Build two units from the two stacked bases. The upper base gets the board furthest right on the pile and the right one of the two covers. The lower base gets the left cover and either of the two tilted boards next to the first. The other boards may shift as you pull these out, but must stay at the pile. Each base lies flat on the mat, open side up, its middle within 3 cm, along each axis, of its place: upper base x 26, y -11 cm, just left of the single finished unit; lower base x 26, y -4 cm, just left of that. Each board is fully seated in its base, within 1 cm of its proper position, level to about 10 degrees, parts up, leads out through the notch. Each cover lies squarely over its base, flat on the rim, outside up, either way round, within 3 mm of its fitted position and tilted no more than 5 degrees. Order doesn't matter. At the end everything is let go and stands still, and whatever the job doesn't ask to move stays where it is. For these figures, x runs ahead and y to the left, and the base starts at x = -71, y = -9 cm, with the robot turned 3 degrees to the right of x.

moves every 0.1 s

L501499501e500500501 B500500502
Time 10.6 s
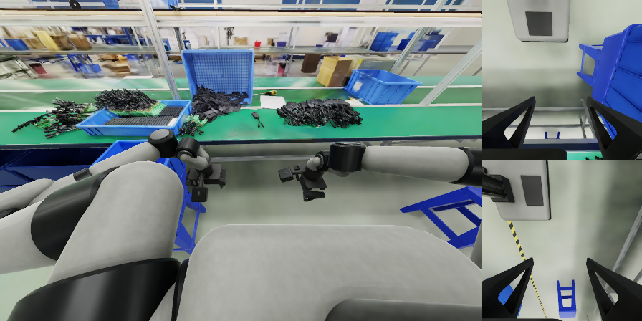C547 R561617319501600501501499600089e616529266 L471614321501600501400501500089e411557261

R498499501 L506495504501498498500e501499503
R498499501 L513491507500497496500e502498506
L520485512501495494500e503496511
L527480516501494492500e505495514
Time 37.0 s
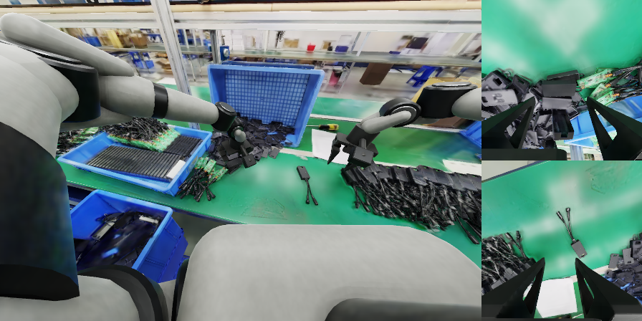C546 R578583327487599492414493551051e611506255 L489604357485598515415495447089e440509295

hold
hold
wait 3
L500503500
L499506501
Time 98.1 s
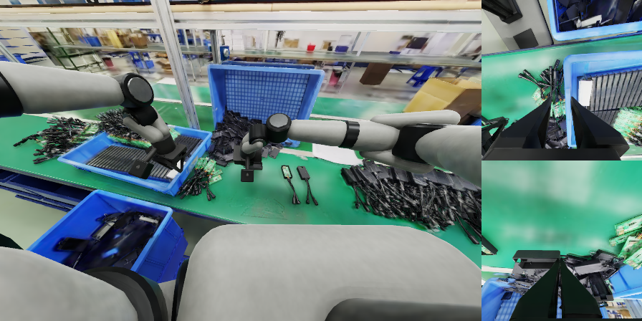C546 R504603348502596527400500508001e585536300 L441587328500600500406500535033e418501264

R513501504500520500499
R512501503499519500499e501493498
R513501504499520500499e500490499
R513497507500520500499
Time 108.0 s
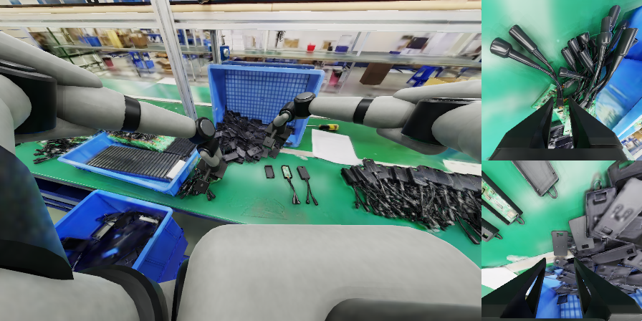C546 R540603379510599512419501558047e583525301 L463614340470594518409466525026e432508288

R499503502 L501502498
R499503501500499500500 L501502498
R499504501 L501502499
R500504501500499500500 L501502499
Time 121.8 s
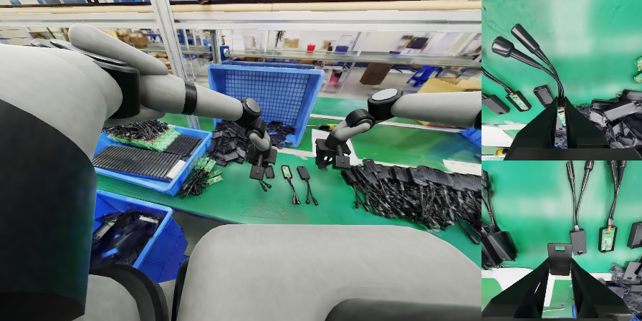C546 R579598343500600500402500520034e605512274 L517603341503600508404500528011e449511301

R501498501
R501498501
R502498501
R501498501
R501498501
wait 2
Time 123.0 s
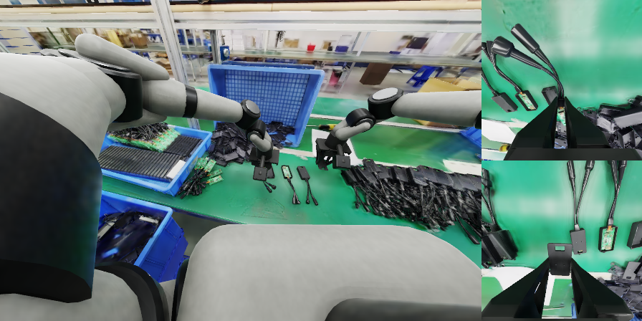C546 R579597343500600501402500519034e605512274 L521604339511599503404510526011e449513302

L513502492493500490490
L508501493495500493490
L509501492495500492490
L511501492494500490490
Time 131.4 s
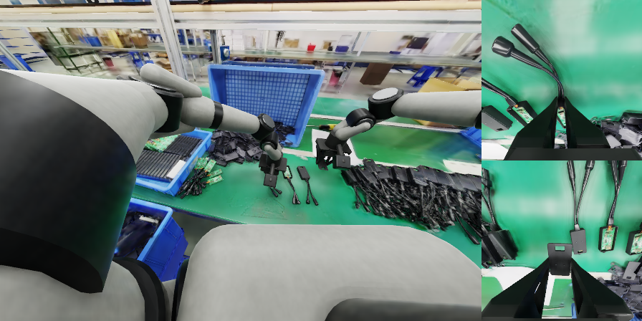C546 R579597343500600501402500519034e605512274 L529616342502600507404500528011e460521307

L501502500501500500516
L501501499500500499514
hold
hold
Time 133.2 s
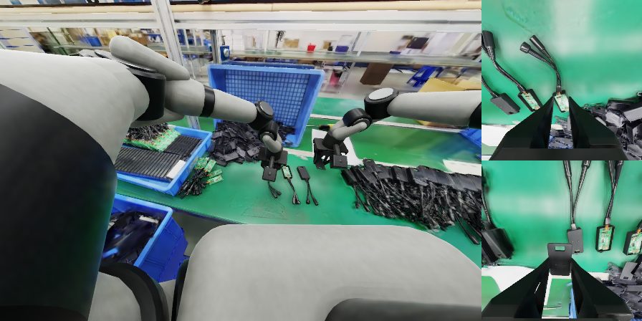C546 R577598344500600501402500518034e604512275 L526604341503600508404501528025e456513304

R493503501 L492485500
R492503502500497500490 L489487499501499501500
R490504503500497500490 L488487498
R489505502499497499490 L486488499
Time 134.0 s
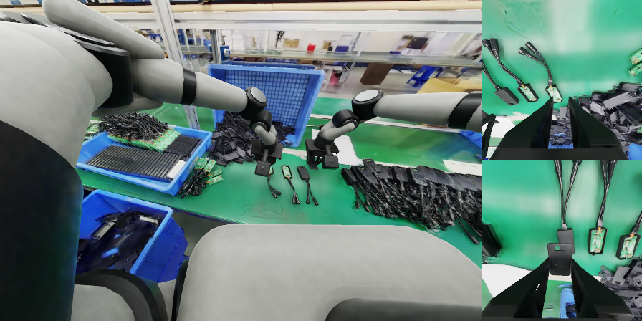C546 R571600346501600501401501512034e603514279 L519595340503599511404500527025e450506299

R491505502500497500490 L487491498
R490505502 L488491496
R491505502500498500490 L488491495
R490504503500497499490 L486489496500500499500
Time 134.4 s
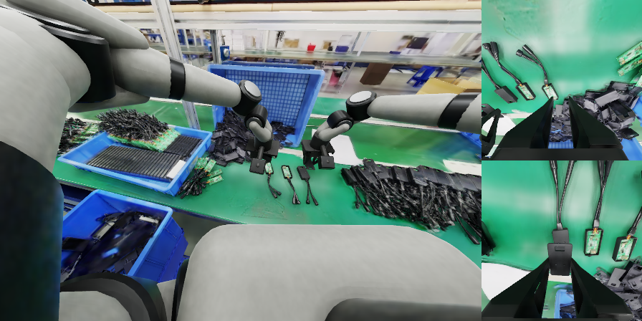C546 R568601347501600501400501509034e602515281 L515591339503599511404500527025e447503296

R490504503 L486489496
R490505503500498500490 L486490496
R491505503500498500490 L487490497
R491505503 L487490496
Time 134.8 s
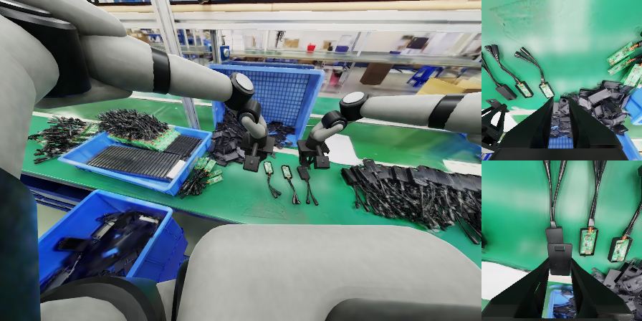C546 R564602348502600501400501506034e600516283 L511587339504599512404500527025e444500292

R492504502500498499490 L488491496
R494504502 L488491496500500500500
R495503502500498500490 L488490496
R495504502 L487490496
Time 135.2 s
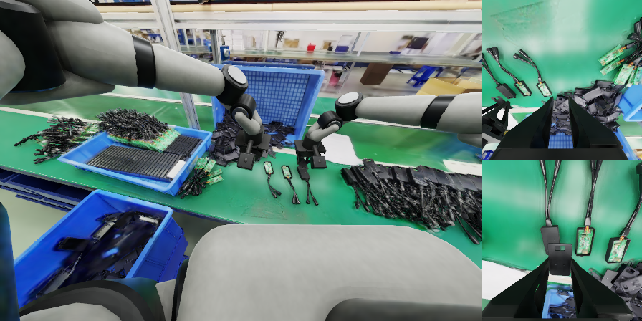C546 R562602349502600502400502505034e600517285 L507584338504599512404500527025e441497289

R495503502 L487489496
R494504500500498499490 L488489495500500500500
R494503501 L488489496
R493503501 L487490496
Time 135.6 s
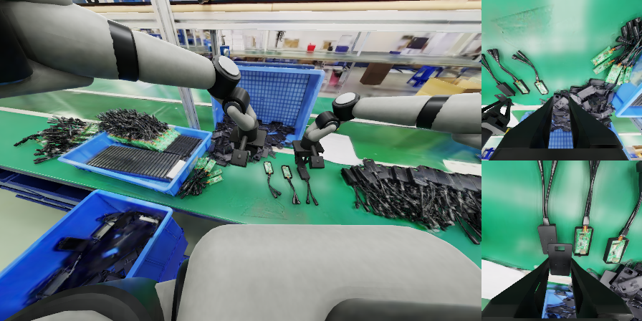C546 R561603350503600502400502503034e599517286 L502579337504599513404500527025e438495285

R494503500 L488491496
R496503500 L489491496500500499500
R498503499 L489490495
R498503499 L487489496
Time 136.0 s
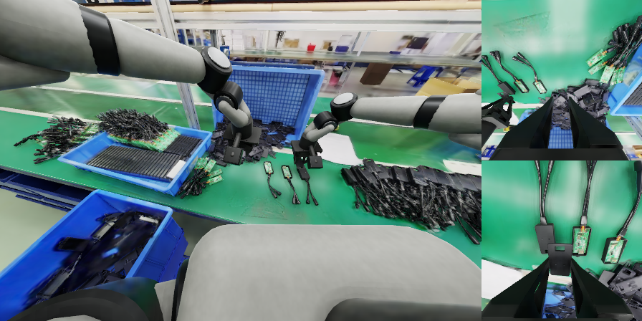C546 R560603350503600502400503503034e599518286 L498576336505599513404501527025e436493281

R499502499 L487489497
R498502499 L488489496501499500500
R498502499 L488488496
L488488496
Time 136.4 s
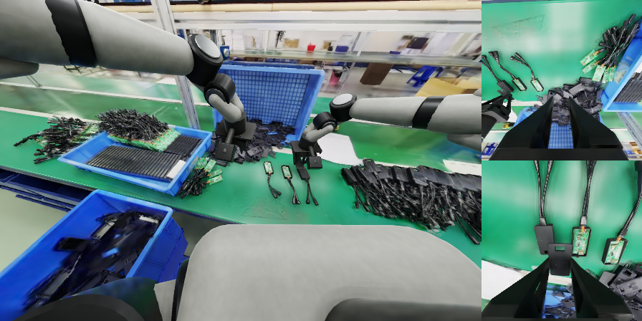C546 R560604350503600502400503503034e598518286 L494572335504599515404500527025e434491276

L489491496
L490490497
L490490496
L490490497
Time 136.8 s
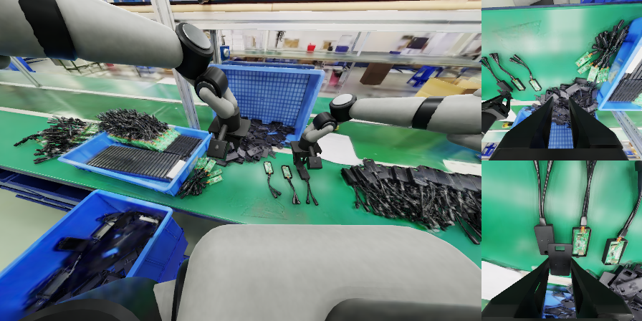C546 R560604350503600502400503503034e598518286 L490569334504599514404500527025e432490273

L490490497
L492491497501500499500
L493491498
L494492498
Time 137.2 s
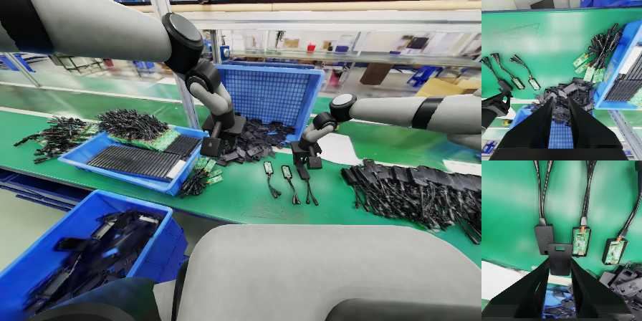C546 R560604350503600502400503503034e598518286 L487566333505599515403501526025e431490270

L494492499
L494492499
L495492499
L496494500
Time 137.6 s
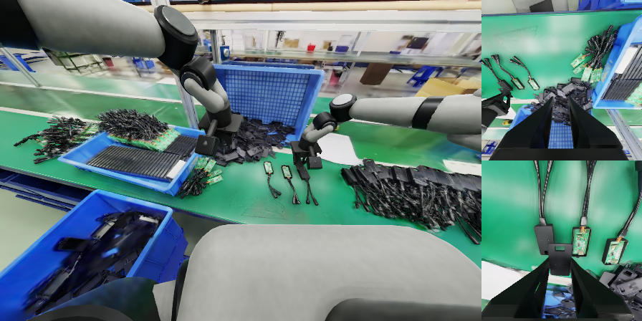C546 R560604350503600502400503503034e598518286 L485565332504599515404500527025e430489268

L496494500
L496494500
L495493500
L495493500
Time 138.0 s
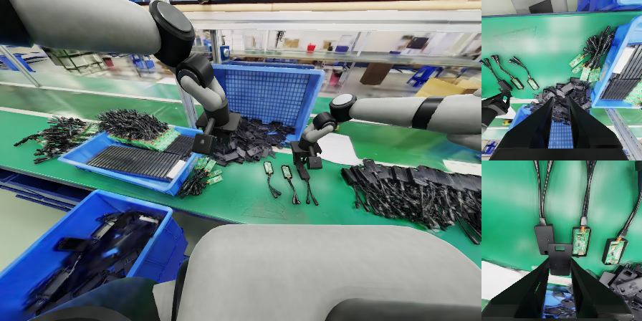C546 R560604350503600502400503503034e598518286 L484563332504599515404500527025e430489267

L495493500
L496493500
L496493500
L496493500
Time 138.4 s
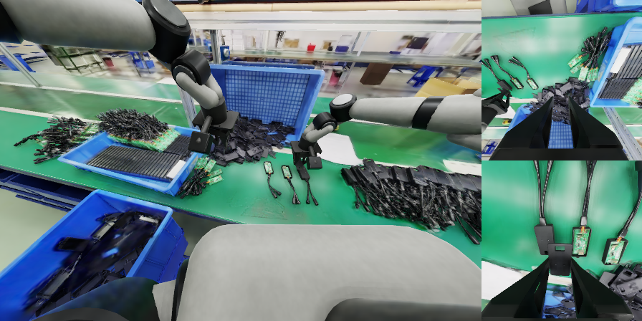C546 R560604350503600502400503503034e598518286 L482562332504599515404500527025e429489266

L496493500
L496493499
L498495499
L499496500
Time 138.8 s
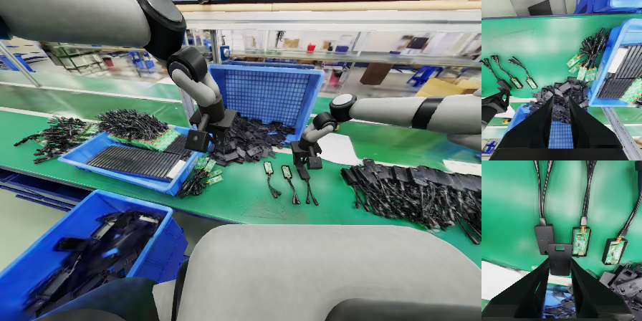C546 R560604350503600502400503503034e598518286 L481561332504599515404500527025e429488265

L500497500
L500497500
L500497500
L500497500
L500498500
hold
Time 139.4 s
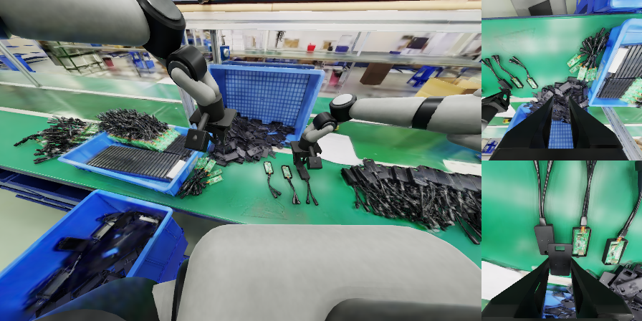C546 R560604350503600502400503503034e598518287 L481560332505599515404500527025e429488265

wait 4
R490505499500498500490
R481510497
R483508497
R486508496500498500490
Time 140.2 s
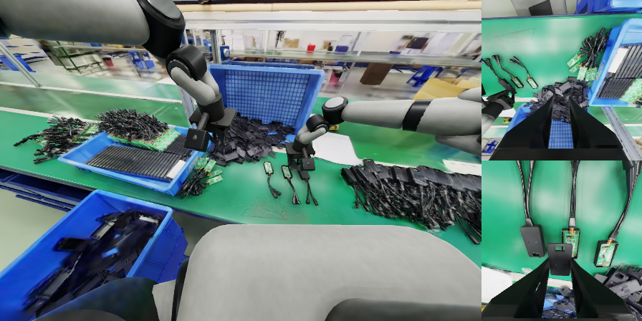C546 R554606350502600503400502501034e597520288 L481560332505599515404500527025e429488265

R489508497
R488509497500498500490
R488508497
R492506498
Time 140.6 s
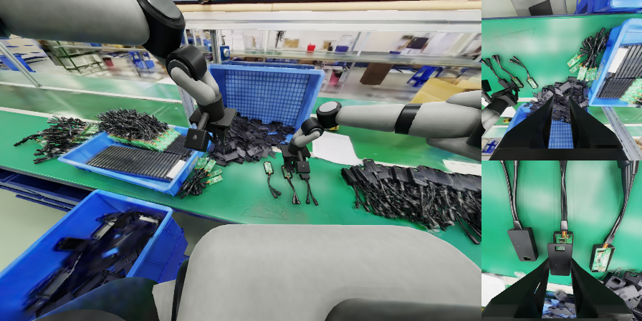C546 R550609350502600503400502500034e596521289 L481560332505599515404500527025e429488265

R495506498
R497506499
R498507499
R499507499
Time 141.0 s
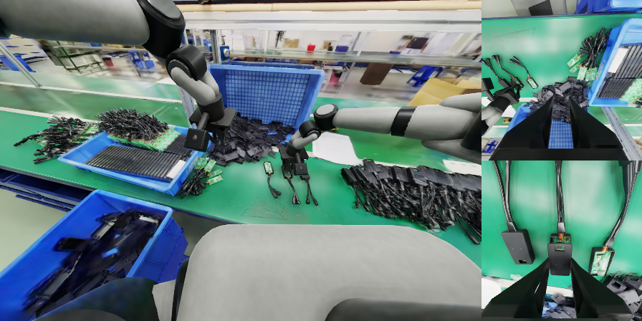C546 R549611349502600503400502500034e596522290 L481560332505599515404500527025e429488265

R499507499
R498506499
R498503499
hold
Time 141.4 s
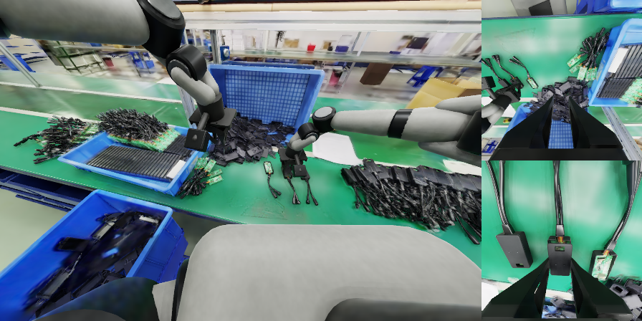C546 R549613349503600503400503500034e596523290 L481560332505599515404500527025e429488265

hold
hold
R500500501501499500519
R500500501501499500519
R500500500500500500518
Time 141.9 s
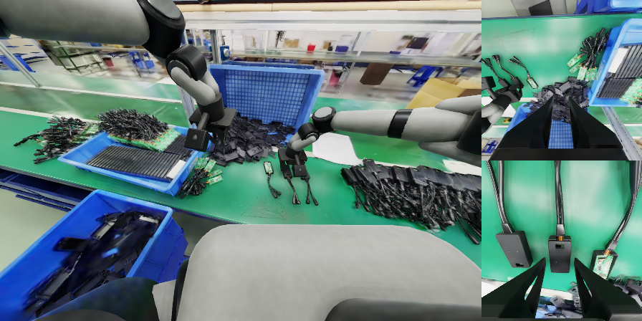C546 R549613349503600503400503499049e596523290 L481560332505599515404500527025e429488265

hold
hold
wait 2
R500502498
R500504497499500501500
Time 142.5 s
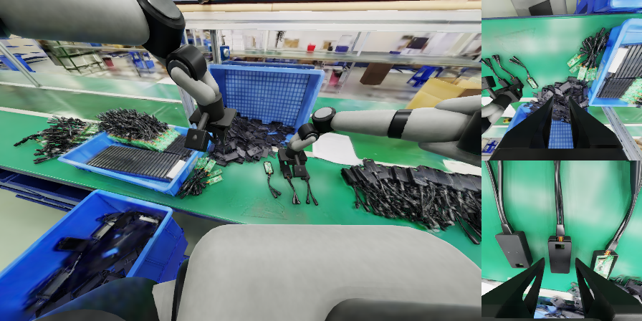C546 R549613349502600503400502500051e596524290 L481560332505599515404500527025e429488265

R500506496498500502500
R500507496497500502500
R502505498
R501502499
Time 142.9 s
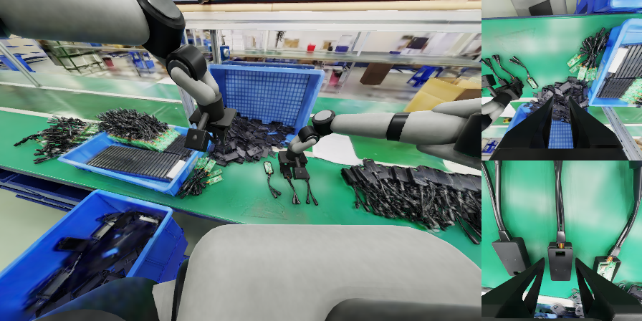C546 R549615348501600500400501500051e596525291 L481560332505599515404500527025e429488265

R499500499500500501476
R499500500500500501476
R499500500500500500486
R499500500500500500493
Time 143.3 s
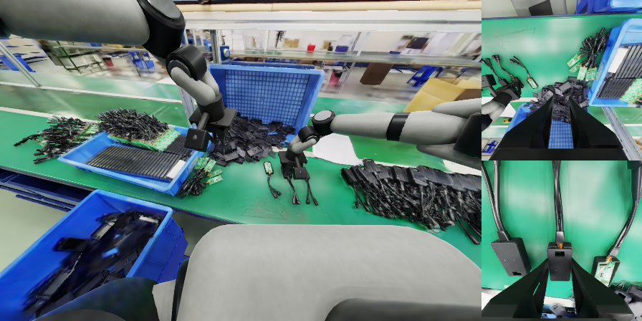C546 R549615347501600500400501500035e596525291 L481560332505599515404500527025e429488265

R500500500500500500493
R500500500500500500493
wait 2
R500500500500500500514
R500500500500500500512
R500500500500500500509
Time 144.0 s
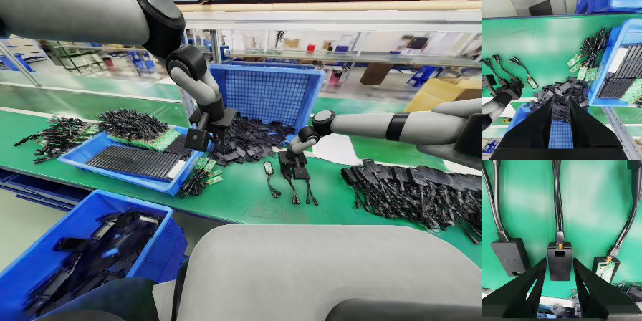C546 R549615347501600500400501500045e596525290 L481560332505599515404500527025e429488265

hold
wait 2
R500489500
R500478500500501500500
R501479501500508500540
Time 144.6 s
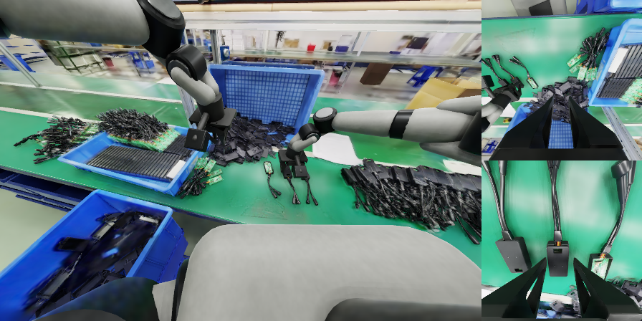C546 R548611347500600500400500502052e596523290 L481560332505599515404500527025e429488265

R503488502501515500540
R504497500500519499528
R504500497499519499508
R503497500500519500500
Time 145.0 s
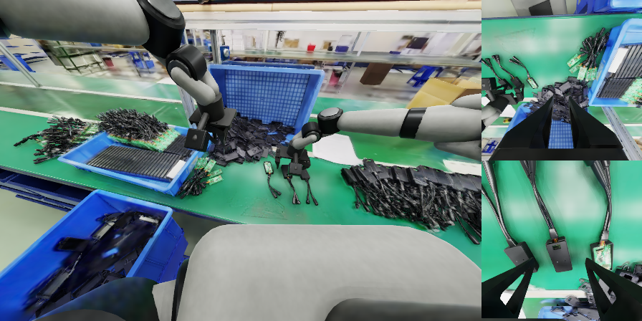C546 R549610347500600500404500527085e598520287 L481560332505599515404500527025e429488265

R503496502501519500500
R505497501500520499500
R504498499500520499500
R503497499500519500500
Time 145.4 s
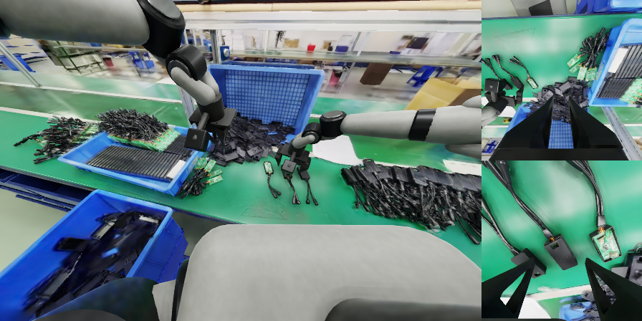C546 R550610348500600501415500553085e600519285 L481560332505599515404500527025e429488265

R503497500500519500500
R503497500500519500500
R503497499500519500500
R503497499500519500500
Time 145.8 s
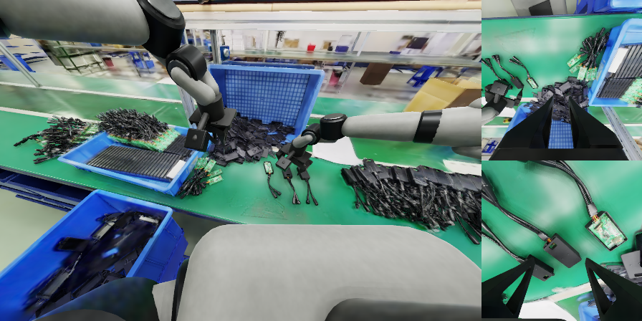C546 R551609348500600501433499574085e600518283 L481560332505599515404500527025e429488265

R503498500500520499500
R502498500500520500500
R501498500500519500500
R500498500500519500500
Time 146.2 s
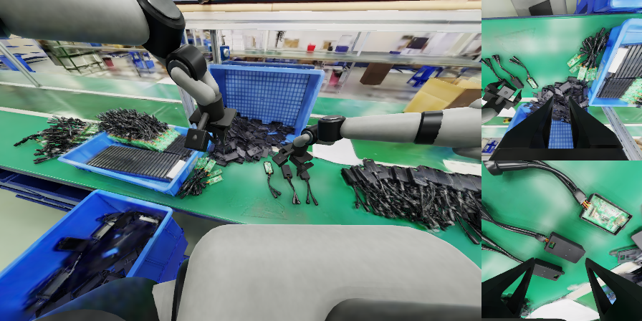C546 R553609348501600500457500590085e601518283 L481560332505599515404500527025e429488265

R500498500500519500500
R498498499500518501500
R499498500500518501500
R499499500500518501500
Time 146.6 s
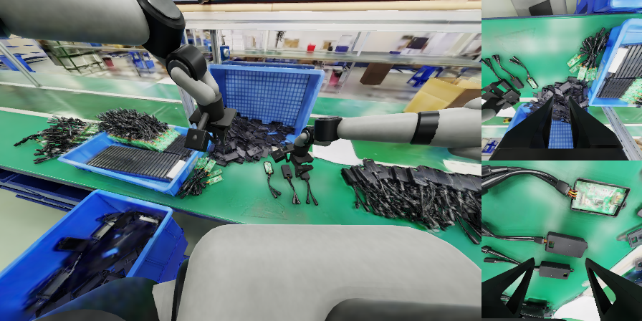C546 R554609347502600500482501598085e600518284 L481560332505599515404500527025e429488265

R498499501501517501500
R497499500500512501500
R498500499500509500500
R498499500500505500500
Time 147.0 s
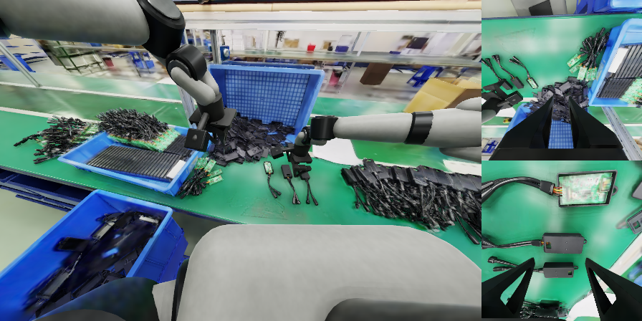C546 R554609347502600500499500600085e600520285 L481560332505599515404500527025e429488265

R497499500
R497499500
R498499500
hold
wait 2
